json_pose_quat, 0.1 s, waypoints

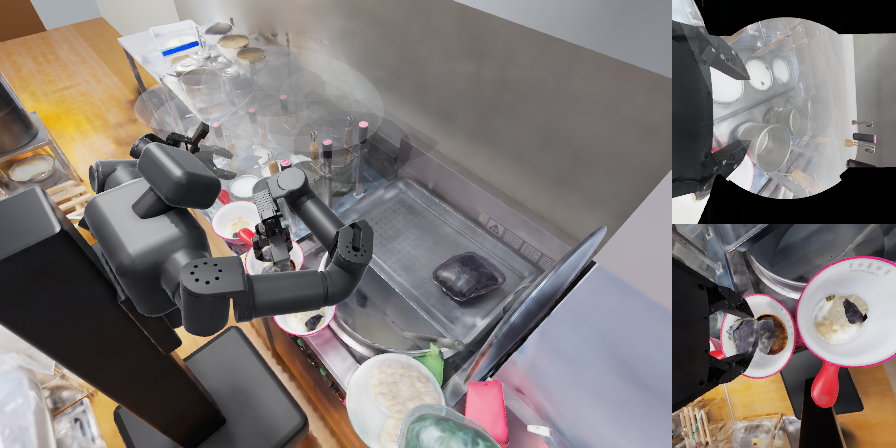R 254 16 126, 6 14 -99, -95 32 -1, 69. L 373 429 144, 75 -32 -57, -40 -92 -1, 108. Camera -37 -647 1078, 42 51 -76, 77 -64 0
{"right": {"position": [0.254, 0.016, 0.126], "rotation": [0.066, -0.580, 0.811, 0.042], "gripper": 0.069}, "left": {"position": [0.373, 0.429, 0.144], "rotation": [0.089, 0.868, -0.186, 0.453], "gripper": 0.108}}

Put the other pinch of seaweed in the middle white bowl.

{"right": {"position": [0.253, 0.017, 0.112], "rotation": [0.063, -0.579, 0.812, 0.044]}}
